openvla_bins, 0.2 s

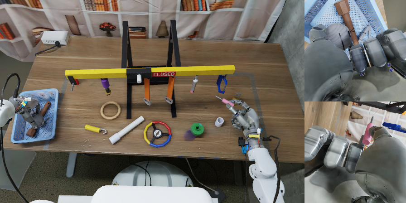R 325 8 944, -79 -53 30, -53 35 -77, 11, tips -50 -151 232, -51 -170 232, -27 -142 137, -6 -144 132, 16 -145 128. L -523 87 993, -18 72 67, -29 -69 66, 56, tips -54 137 229, -55 207 229, -21 153 128, -1 156 123, 20 157 118. Camera 1015, 0 -50 -87

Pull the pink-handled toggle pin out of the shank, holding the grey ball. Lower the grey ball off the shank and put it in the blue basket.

128 128 128 128 128 128 0 128 128 128 128 128 128 128 128 128 128 128 128 128 128 128 126 135 141 127 128 128 100 128 128 128 128 128 128 128 128 128 128 128 128 128 128 128
